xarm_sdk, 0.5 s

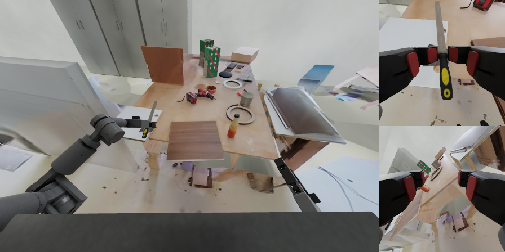R 466 -499 90, 98 -8 -18, -18 -69 -70, 106. L 815 312 77, 69 -9 -72, -14 -99 0, 4. Base. Head 0 46. Camera 138 2 737, 71 0 -71, 0 -100 -1
right.set_servo_cartesian([465.6, -499.4, 90.0, -104.0, -43.8, -84.8])
right.set_gripper_position(850)
left.set_servo_cartesian([815.1, 312.5, 77.1, -179.7, -44.0, -8.2])
left.set_gripper_position(33)
base.move(0.0, 0.0, 0.0)
head.move(0.0, 45.7)

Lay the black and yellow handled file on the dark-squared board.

right.set_servo_cartesian([465.7, -499.5, 90.2, -104.0, -43.8, -84.8])
left.set_servo_cartesian([833.7, 439.5, 73.1, -179.2, -43.9, -11.3])
left.set_gripper_position(0)
base.move(0.0, 0.0, 0.1)
head.move(0.0, 45.6)
